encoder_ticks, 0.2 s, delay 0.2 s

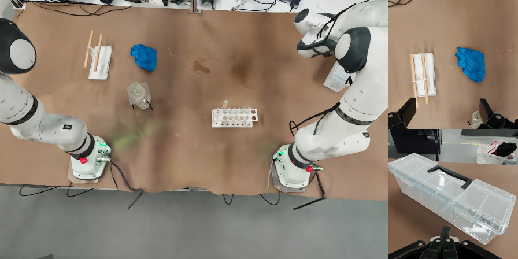R joints 3 20 -9 -120 -60 122 125, 552 -735 146, -4 -77 -64, -100 -1 8, 0. L joints -6 4 -5 -89 0 95 -7, 581 422 443, 3 -2 -100, -5 -100 2, 88. Camera -227 -6 1080, 32 0 -95, 4 -100 2
2078,2272,1948,682,1367,3441,3469,0,1981,2096,1990,1031,2050,3134,1964,88

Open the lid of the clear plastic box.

2089,2336,1939,714,1361,3421,3558,0,1981,2096,1990,1031,2050,3134,1964,88
